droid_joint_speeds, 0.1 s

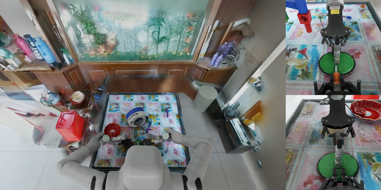R joints 73 37 -120 -87 58 -15 26, 338 23 31, -6 86 -50, 100 7 0, 10. L joints -43 65 79 -96 -42 -7 -42, 335 111 39, 7 -86 -51, -100 -8 0, 12. Camera -72 14 1237, 64 0 -77, 2 -100 1

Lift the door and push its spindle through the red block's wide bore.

[0.00, 0.00, 0.00, 0.00, 0.00, 0.00, 0.00, 1.00, -0.01, 0.00, 0.00, -0.01, 0.00, 0.02, 0.00, 1.00]
